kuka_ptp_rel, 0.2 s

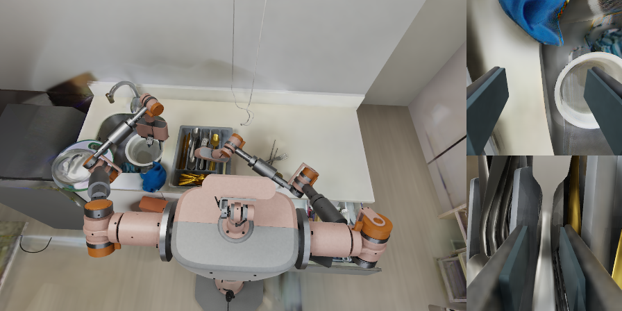R joints 149 -108 -150 -55 36 67 63, 485 172 62, 37 43 -82, 5 -89 -45, 19. L joints -134 -64 136 -90 -52 114 144, 496 404 130, -17 6 -98, 14 99 4, 51. Camera -189 10 1293, 49 1 -87, 5 -100 2

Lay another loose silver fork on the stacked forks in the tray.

R: PTP_REL {A1 -0.51, A2 0.02, A3 0.51, A4 -0.11, A5 -0.47, A6 0.03, A7 -0.32}
R: GRIP(27.4)
L: GRIP(50.3)
